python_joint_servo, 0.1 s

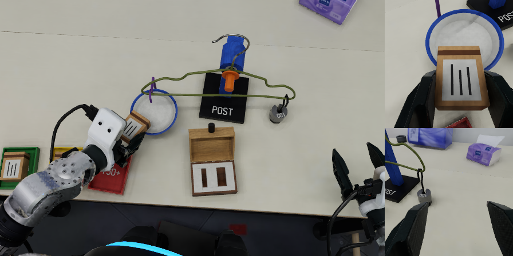R joints -23 -91 66 -5 83 -38 8, 326 -233 131, 88 43 -21, 44 -90 0, 59. L joints 6 51 1 -39 -54 46 11, 278 170 75, 80 -27 -54, -32 -95 -1, 42. Camera 82 -9 712, 34 10 -94, 27 -96 0
right.servo_j([-0.403, -1.589, 1.147, -0.089, 1.446, -0.667, 0.141])
right.gripper.move(0.059)
left.servo_j([0.099, 0.892, 0.020, -0.685, -0.943, 0.808, 0.189])
left.gripper.move(0.042)

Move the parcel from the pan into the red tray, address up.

left.servo_j([0.344, 0.840, 0.081, -0.823, -0.878, 0.707, 0.255])
left.gripper.move(0.038)
